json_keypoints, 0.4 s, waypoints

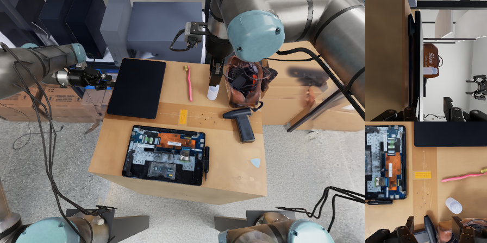R 451 -99 266, 0 0 -100, 99 -11 0, 60. L 585 304 39, -11 -99 1, 0 1 100, 41. Camera 73 -8 769, 41 0 -91, 1 -100 0
{"right": {"points": [451.5, -98.5, 385.6, 411.6, -94.4, 265.6, 491.1, -103.5, 265.6]}, "left": {"points": [598.9, 423.1, 38.0, 585.2, 304.0, 69.0, 585.3, 303.7, 8.4]}}

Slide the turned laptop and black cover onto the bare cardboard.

{"right": {"points": [451.3, -98.3, 385.9, 411.6, -94.3, 266.0, 490.7, -103.4, 265.9]}, "left": {"points": [598.3, 418.3, 39.7, 585.0, 299.2, 70.7, 584.7, 298.9, 10.1]}}
